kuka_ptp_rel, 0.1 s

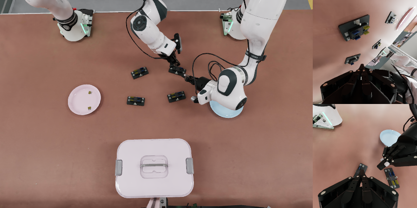R joints 51 30 16 -116 37 172 -68, 288 117 101, 0 51 -86, 100 8 5, 3. L joints -29 34 6 -114 -58 99 19, 358 151 93, -64 -62 -46, 21 -71 67, 0. Camera 869 28 1034, -35 -3 -94, -1 100 -2

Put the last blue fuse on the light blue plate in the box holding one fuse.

R: PTP_REL {A1 2.68, A2 0.67, A3 -2.49, A4 0.63, A5 -0.12, A6 0.07, A7 4.69}
R: GRIP(0.1)
L: PTP_REL {A1 0.27, A2 -0.24, A3 -0.36, A4 -0.68, A5 0.12, A6 0.83, A7 4.31}
L: GRIP(0.0)
